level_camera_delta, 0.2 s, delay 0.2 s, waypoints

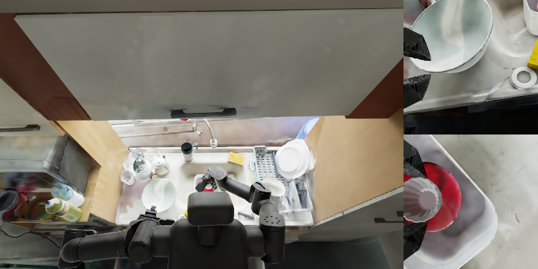R 29 1455 512, -8 99 8, -70 -11 70, 64. L -296 1251 279, -13 91 40, -22 36 -91, 23. Camera 1509, -1 84 54, 100 1 0

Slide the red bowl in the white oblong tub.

R504500499500500499494 L500500500499500499501
